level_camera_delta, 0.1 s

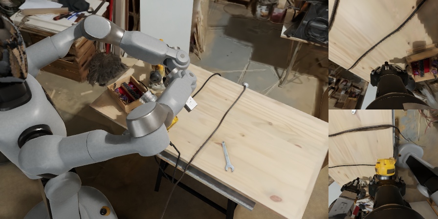R -21 1051 865, -30 92 27, -67 0 -74, 69. L 28 1124 1095, -6 92 38, -98 3 -21, 17. Camera 1185, 0 76 65, 100 0 0

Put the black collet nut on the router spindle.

R500500500500500500459 L485445481489505484483
